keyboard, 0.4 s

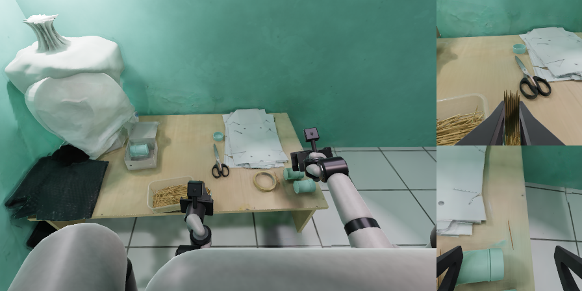R 333 612 530, 12 65 75, 98 -20 2, 89. L -57 627 410, 10 16 98, 100 -1 -10, 14. Base. Camera 733, 0 72 69, 100 0 0

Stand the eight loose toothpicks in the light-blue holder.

L> d2 f13 s1 x2
